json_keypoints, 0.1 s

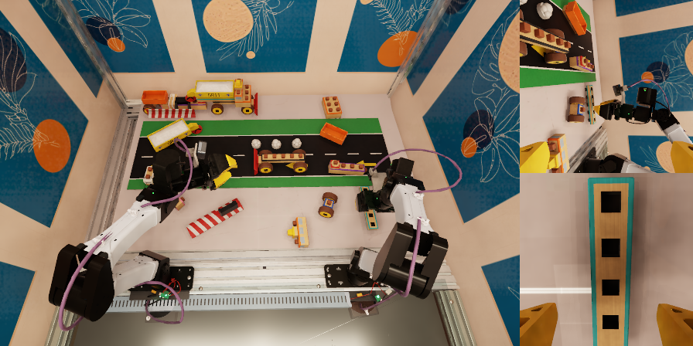R 213 -379 58, 23 0 -97, 0 -100 0, 65. L 266 84 221, 39 -90 -20, -9 -25 96, 77. Camera -166 -1 943, 50 -1 -87, -1 -100 0
{"right": {"points": [186.0, -379.7, 174.4, 213.6, -336.9, 57.7, 213.3, -421.6, 57.4]}, "left": {"points": [219.3, 191.4, 245.2, 261.8, 71.2, 267.9, 270.4, 95.8, 174.4]}}

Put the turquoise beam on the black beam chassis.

{"right": {"points": [185.4, -380.5, 173.6, 215.0, -337.1, 57.6, 215.2, -422.1, 57.1]}, "left": {"points": [219.3, 191.3, 245.3, 261.8, 71.0, 268.4, 270.5, 96.0, 173.9]}}
